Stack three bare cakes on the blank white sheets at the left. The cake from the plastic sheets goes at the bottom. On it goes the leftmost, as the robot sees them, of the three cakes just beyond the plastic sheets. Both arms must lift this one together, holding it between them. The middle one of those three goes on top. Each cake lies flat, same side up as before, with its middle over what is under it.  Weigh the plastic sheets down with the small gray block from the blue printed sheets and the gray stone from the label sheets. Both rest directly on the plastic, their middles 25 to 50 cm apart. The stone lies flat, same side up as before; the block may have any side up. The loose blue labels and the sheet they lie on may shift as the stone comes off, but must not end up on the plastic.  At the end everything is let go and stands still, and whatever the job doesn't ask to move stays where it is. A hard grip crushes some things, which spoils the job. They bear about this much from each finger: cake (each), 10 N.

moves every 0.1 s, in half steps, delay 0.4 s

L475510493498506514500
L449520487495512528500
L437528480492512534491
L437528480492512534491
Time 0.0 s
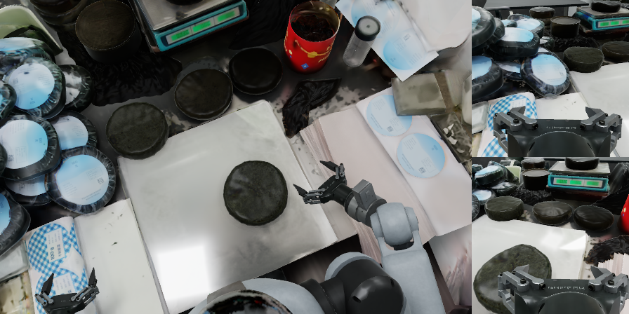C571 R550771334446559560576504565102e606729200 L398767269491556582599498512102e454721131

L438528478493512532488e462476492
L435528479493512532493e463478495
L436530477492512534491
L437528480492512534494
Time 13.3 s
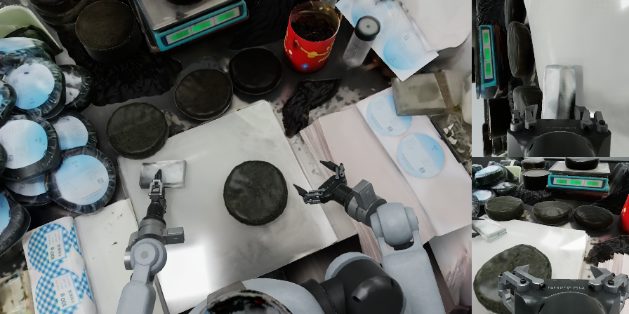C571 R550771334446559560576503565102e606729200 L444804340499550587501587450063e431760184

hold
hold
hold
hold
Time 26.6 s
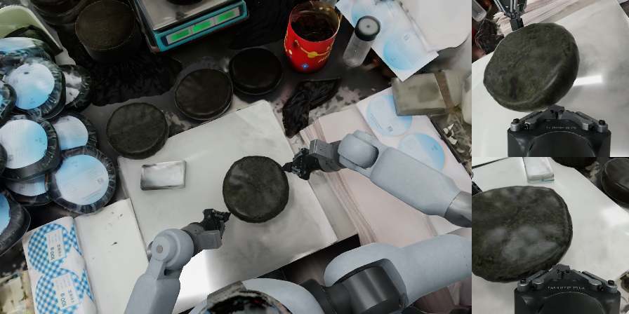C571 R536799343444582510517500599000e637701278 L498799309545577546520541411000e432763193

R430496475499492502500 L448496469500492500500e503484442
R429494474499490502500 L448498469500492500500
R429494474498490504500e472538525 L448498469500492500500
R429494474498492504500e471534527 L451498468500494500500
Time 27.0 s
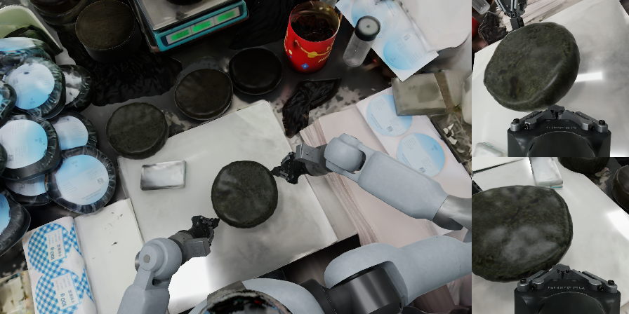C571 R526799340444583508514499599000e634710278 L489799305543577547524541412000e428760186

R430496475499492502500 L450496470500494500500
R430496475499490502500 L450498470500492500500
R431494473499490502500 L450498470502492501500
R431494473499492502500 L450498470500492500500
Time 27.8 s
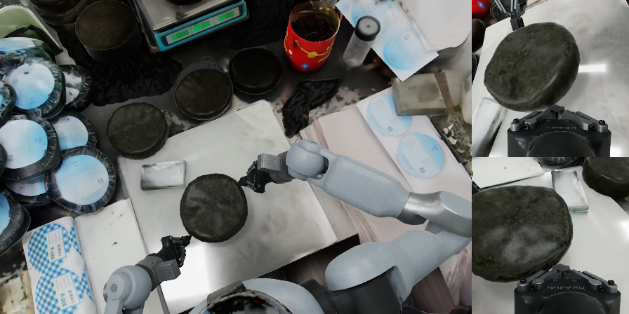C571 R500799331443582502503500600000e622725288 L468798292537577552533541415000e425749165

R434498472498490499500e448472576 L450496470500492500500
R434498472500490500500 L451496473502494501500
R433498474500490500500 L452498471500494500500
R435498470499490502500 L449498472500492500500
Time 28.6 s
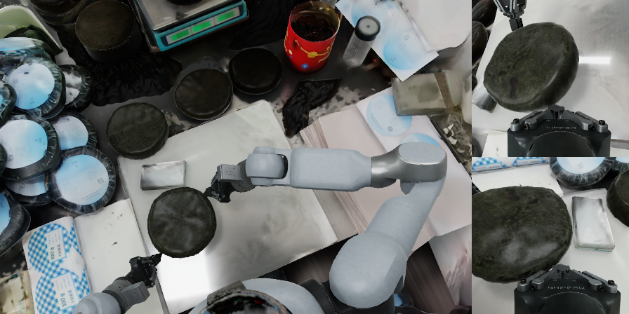C571 R475798323443582496492499600000e605715315 L448798280532577555542541419000e425736148

R433498469499490502500 L449500472500492500500
R432496471500490500500e427492534 L449498472500492500500
R433496469500490500500e423486532 L450500470501492498500
R432496471499490502500 L449498472500494500500
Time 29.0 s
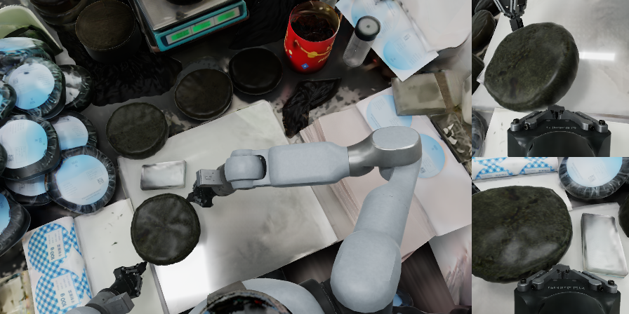C571 R461798318444582493486499599000e591713325 L436797274528577557547541422000e428729141

R433498469497490501500 L449500472500492500500
R434500472497490501500 L451500473500492500500
R440502472500490500500e426482521 L456506475500492500500e506480485
R444504474500492500500e428472521 L460508476500492500500e505482487
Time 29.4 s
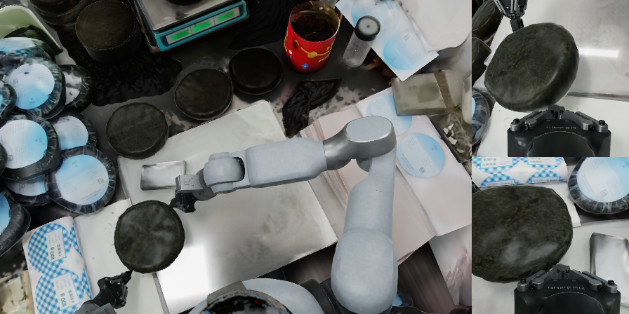C571 R450798314444582490481499598000e579713330 L427797268526577558551541424000e430725138

R451506477500494500500 L463510480
R457512477 L464510482
R463516480 L467514486
R467520480e452482506 L469520487
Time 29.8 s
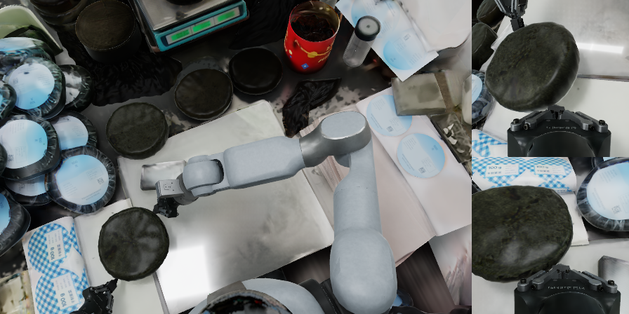C571 R438798309445582487476500597000e566712333 L418798263522577559555541427000e432722135

R471522481e450474509 L474522489
R474522485 L475520493
R476522485 L476522494
R476522485e461492499 L479524493
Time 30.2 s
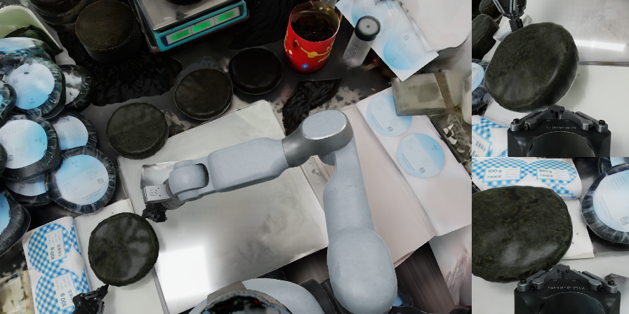C571 R430802306445582485475501597000e556712334 L411801259521577559556540427000e432721134

R479522487e462484501 L483522495
R484518491 L487518499
R490516493 L493516501
R494514493 L497514501
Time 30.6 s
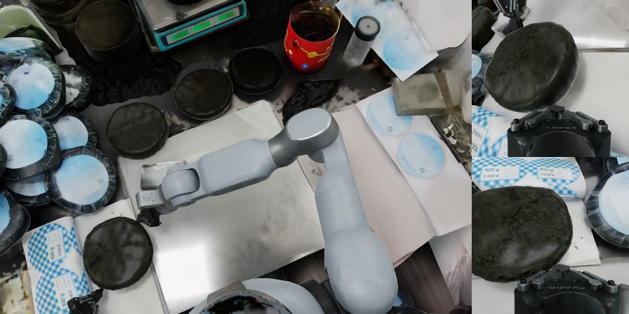C571 R426806304445582486475500597000e549710334 L407805257521577560556541428000e431721135

R497510497e486484503 L496508498
R498502499e487476505 L497502497
R502500505 L496500494
R502500510 L493500491
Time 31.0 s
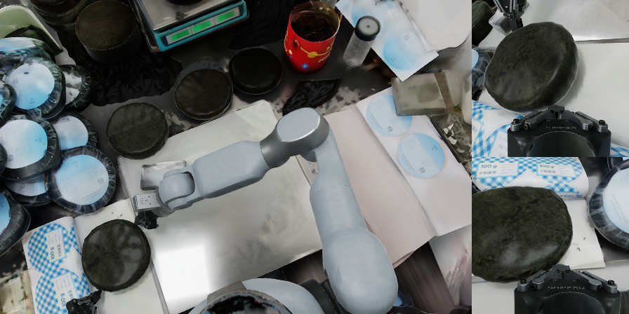C571 R424809303445583486474500597000e545708334 L405809256521577560556541428000e431722136

R503500512 L493502486
R503500519 L492502483
R503500519e496480505 L492502488
R502500516e494482504 L493504491
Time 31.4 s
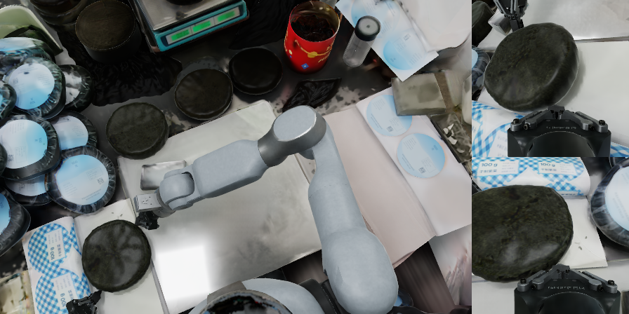C571 R424810303445582484474501596000e543706335 L404809256522577560555541428000e431722136

R499500513 L496504494
R498500510 L496504494
R498500510 L496504494
R499500508 L496504494
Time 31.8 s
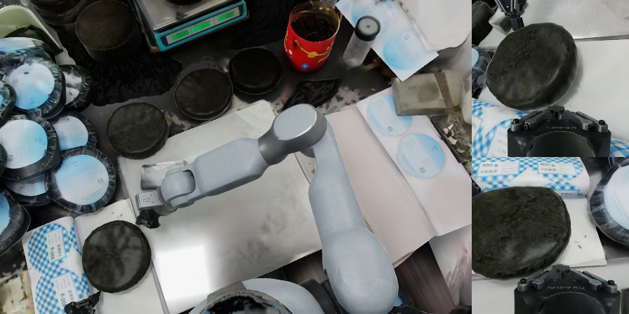C571 R425810304445582484474501596000e543704335 L404809255522577560556541428000e431721135

R498500504 L498504495
hold
hold
hold
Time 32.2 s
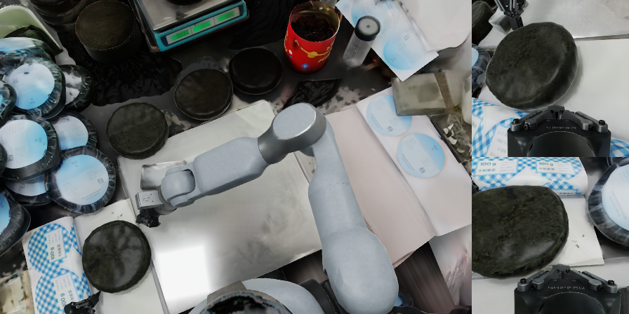C571 R425810305445582485474500597000e543703336 L403809254521577560556541428000e431721135

hold
R500472500 L500460500
R500444500 L500422500
R497426501 L501400509
R499430502 L503402508
R503444508 L502420520503504503500
R504456515499504502500e508454508 L500440535502506505500
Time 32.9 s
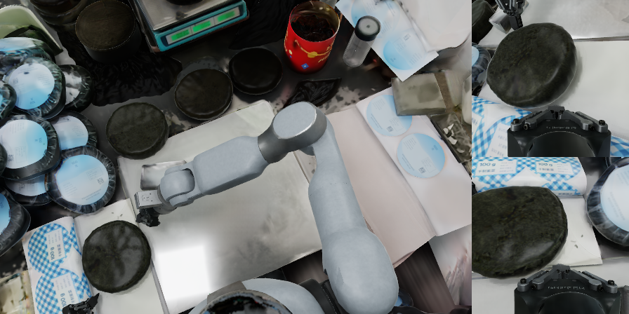C571 R425807305446583485474500597000e543702336 L403805253522577560556540428000e431719134

R509474524499510502500e508460506 L500464550499508506500
R512486533502512501500 L499478565499512508500
R516498535500512500500 L501490570498514510500
R515500537500514500500 L498496571500514511500
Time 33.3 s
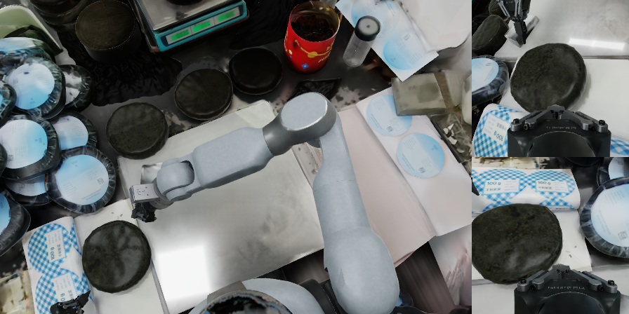C571 R425795306445582485475500597000e546695338 L403788255521577560555541427000e429715133

R513498536500514500500e510480502 L496500570499512508500
R515500532498514499500e507474503 L494502571499512508500
R514498539500512500500 L494500571498512510500
R514500539500512500500 L494500569498512510500e414472570
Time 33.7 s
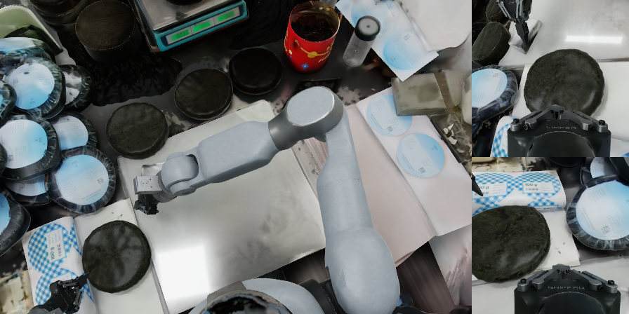C571 R427792314444582492484499599000e549690339 L402784270521580556545543422000e413716141

R513500540500514500500 L494500571499512508500e414462574
R514500539499516502500 L493502569499512508500
R514500539499514502500e508482501 L493502569498512510500
R516502535498514499500e504478502 L493502569496510509500
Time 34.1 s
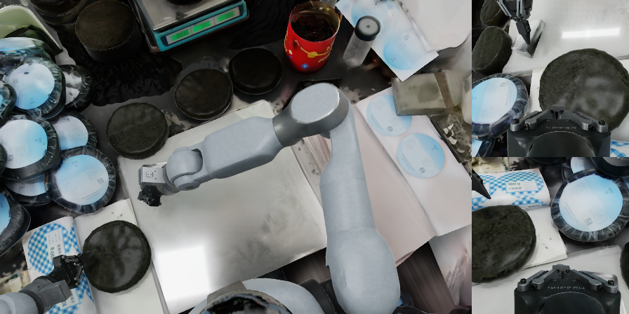C571 R430792321443582496493500600000e551687339 L401784284521582553535545418000e396713154

R513498540501514498500 L492500570496510509500
R512500538500514500500 L492500570498512510500
R513500540499514502500 L495500574499512508500
R514500539499514502500 L495500572499512508500
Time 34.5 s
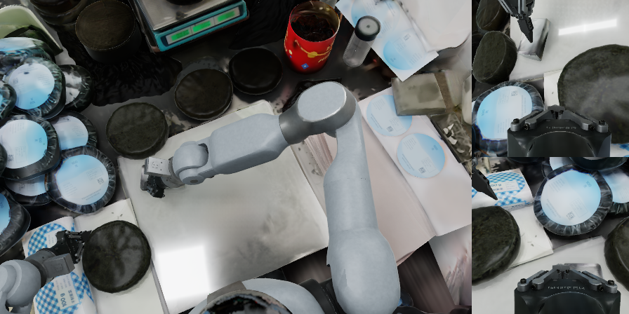C571 R432792328443582501503501600000e554686339 L400785296520584551526545415000e383708168

R514500539500514500500e506488501 L495498574499510508500
R512500538500514500500e504486502 L495498574499510508500
R513500540500514500500 L496498575499512508500
R514500539500514500500 L495500574499512508500
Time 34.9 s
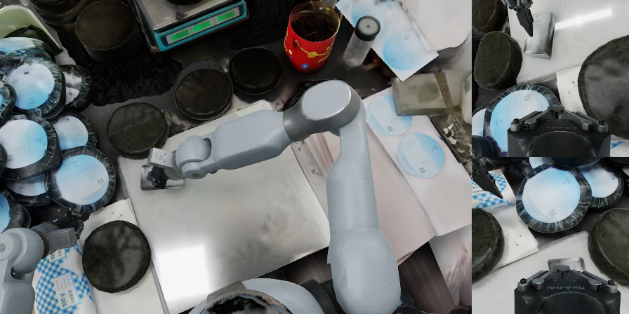C571 R435792337443582508513500599000e556685340 L399785312518587546514545412000e380718187

R515500541500514500500 L495500574499512508500
R512500538499514502500 L494500571499512508500
R513500540499516502500 L493500573497510507500e500492582
R514502539499514502500 L493500573497510507500e498484582
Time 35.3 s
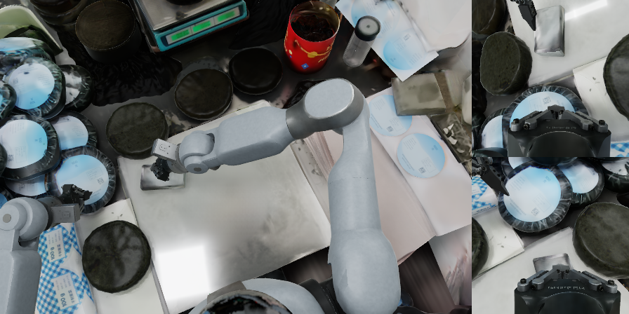C571 R438792343445582512522500598000e557684340 L398785324516588544504544410000e382726201

R512500538500514500500e504494500 L493498573498512510500
R514502539500516500500e502494501 L494502569498512510500
R511498540500514500500 L494502571497510507500
R514500539500512500500 L492502570497510507500
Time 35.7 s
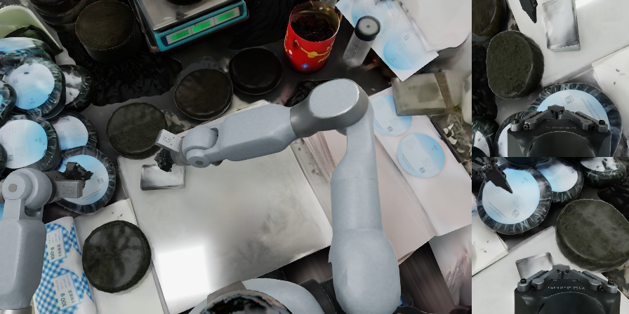C571 R440792351446582518531500595000e559684340 L397785339515590541494543410000e383728218

R514500543500514500500 L492500570498510510500e513470577
R515500541499516502500 L493502569498512510500e514464575
R513500540499514502500 L493506569496512509500
R515504541500514500500 L491512568496510509500
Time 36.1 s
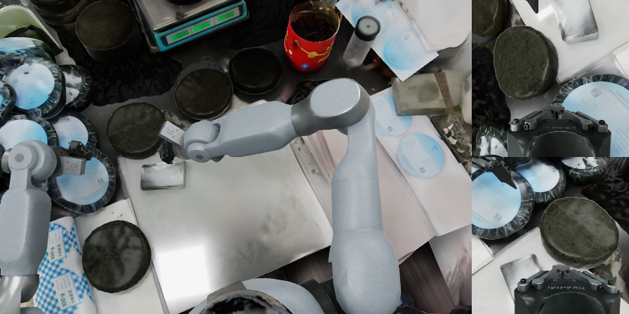C571 R443792358448582523540500591000e560684340 L396785353512591539483540410000e386726234

R515504541500510500500 L492518560498506506500
R514506534 L492518549
R513506530 L493518536
R511506524 L495516528
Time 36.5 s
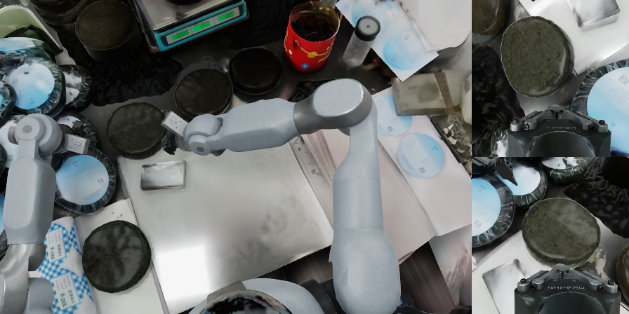C571 R445792367450582528549500587000e561684339 L395786367509593536472537411000e390721249

R511506520 L495516522
R508506517 L497514518
R508504512 L500510515
R507504509 L501506513
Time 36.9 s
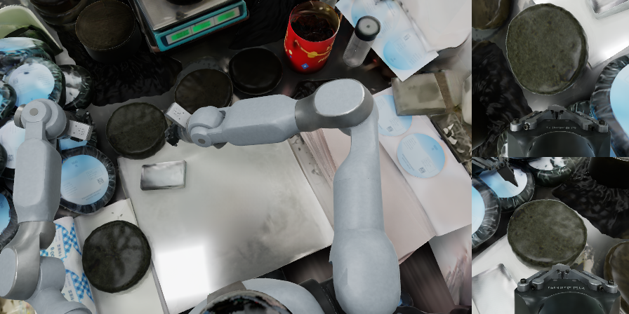C571 R447792373451582529552500586000e562684339 L394789376509593535470536412000e396719259

R507504509 L502506512
R507504509 L501504513
R505504509e496490500 L501506513
R506504507e493488501 L502504512
